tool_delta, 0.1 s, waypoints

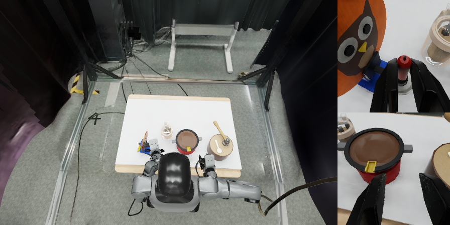R 194 1037 318, -15 43 89, 99 1 16, 37. L -95 1072 406, -19 52 83, 98 1 21, 13. Camera 1224, 0 87 50, 100 0 0

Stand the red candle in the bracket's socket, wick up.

R501500500500500500501 L498500501498501501487
